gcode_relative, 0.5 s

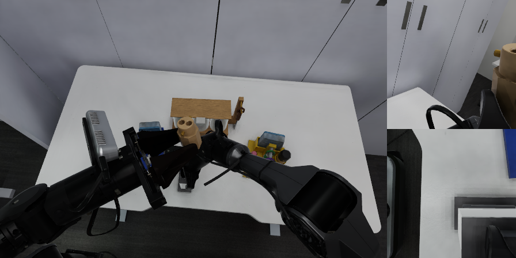R 281 71 137, -2 32 -95, 100 3 -1, 30. L 218 50 518, 54 -84 2, -79 -51 34, 30. Camera 83 24 858, 42 4 -91, 9 -100 0

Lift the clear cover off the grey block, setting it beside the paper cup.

T1 G91 G1 X-13.7 Y25.7 Z45.4 A0.3 B0.1 C1.9 S22.6
T2 G91 G1 X0.0 Y0.0 Z0.0 A0.0 B0.0 C0.0 S0.0
